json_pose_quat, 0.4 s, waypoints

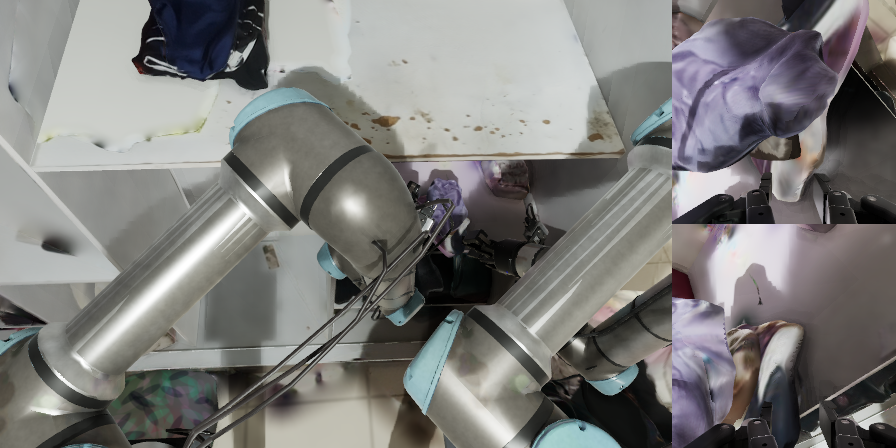R 485 -349 37, 54 42 -73, -37 -66 -65, 42. L 583 -220 46, 43 -40 -81, -66 46 -59, 38. Camera 14 13 1047, 47 -5 -88, -5 -100 3
{"right": {"position": [0.485, -0.349, 0.037], "rotation": [0.301, -0.886, 0.283, -0.211], "gripper": 0.042}, "left": {"position": [0.583, -0.220, 0.046], "rotation": [0.108, -0.428, 0.849, -0.290], "gripper": 0.038}}

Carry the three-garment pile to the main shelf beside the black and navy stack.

{"left": {"position": [0.583, -0.220, 0.042], "rotation": [0.108, -0.429, 0.849, -0.289]}}
